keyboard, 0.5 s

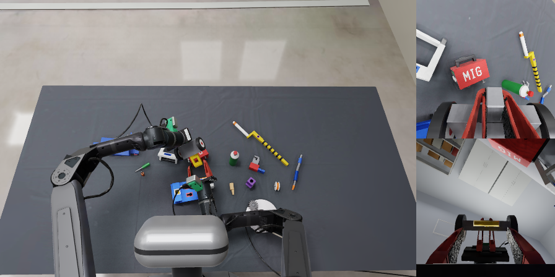R -21 1043 399, -24 -4 97, -84 51 -19, 64. L -67 1006 491, 40 83 39, 84 -50 21, 14. Camera 1208, 2 89 45, 100 -2 0

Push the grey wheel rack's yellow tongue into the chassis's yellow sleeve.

R> a2 w8 x1 L> x14
